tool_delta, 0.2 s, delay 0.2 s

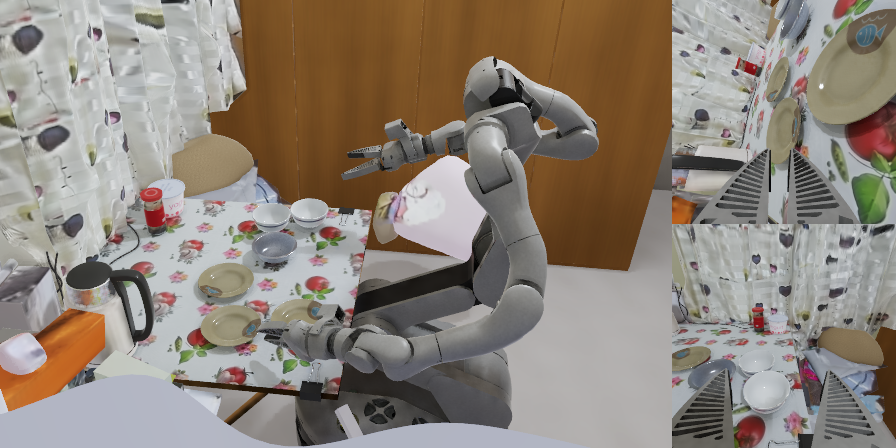R 36 1043 1837, -92 35 14, 15 0 99, 119. L -170 1179 1253, -71 41 57, 50 86 1, 24. Camera 1251, 0 56 83, 100 0 0

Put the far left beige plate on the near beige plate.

R500500500500500500499 L493505521492504525499
